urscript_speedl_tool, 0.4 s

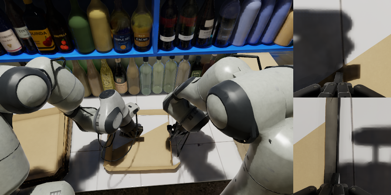R 136 929 508, -32 95 2, 95 32 3, 0. L -55 946 502, 31 95 -7, 95 -31 4, 0. Camera 962, 0 77 64, 100 0 0

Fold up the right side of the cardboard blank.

speedl(in_tool([-0.003, 0.035, -0.090, 0.00, 0.00, 0.00]), a=5) # right
rq_move(254) # right
speedl(in_tool([0.000, -0.003, 0.002, 0.00, 0.00, 0.00]), a=5) # left
rq_move(255) # left
